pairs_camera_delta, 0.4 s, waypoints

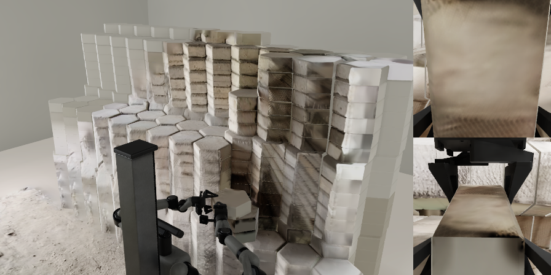R 64 380 2003, -10 -33 94, -2 -94 -33, 73. L 54 353 2077, 100 0 -8, 3 94 35, 73. Base. Camera 1740, 0 -94 -34

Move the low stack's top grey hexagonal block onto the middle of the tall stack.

R: position x=-1 y=-5 z=-3 rotation rx=+1.5 ry=+2.2 rz=-5.9 grip=-41 | L: position x=-2 y=-16 z=-2 rotation rx=+1.1 ry=+1.9 rz=-6.2 grip=-41 | base forward=+0 left=+0 turn_left=+0.1
